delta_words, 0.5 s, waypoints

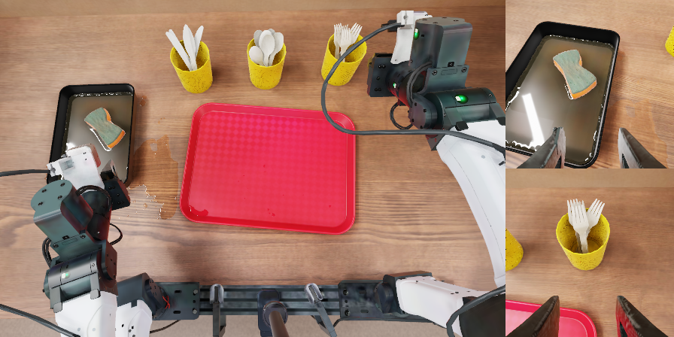R 237 545 370, -4 66 75, 100 2 3, 37. L -297 624 191, -22 54 81, 96 0 26, 37. Camera 790, -1 96 29, 100 1 0

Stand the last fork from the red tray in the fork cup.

R left 1 down 9 near 2 tipnear 2 ccw 1 tipright 1 close 1 L right 0 cw 1 close 1
